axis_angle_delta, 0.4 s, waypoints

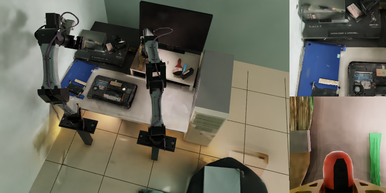R 473 -86 118, 33 4 -94, 8 -100 -1, 22. L 276 275 375, 62 -2 -78, 0 -100 2, 94. Camera -473 -274 1284, 49 12 -86, 23 -97 0

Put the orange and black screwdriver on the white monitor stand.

right position: 1.0 0.0 -2.6; rotation: -0.78 0.35 -0.53 1.4; gripper: 0.0
left position: 0.0 0.0 0.0
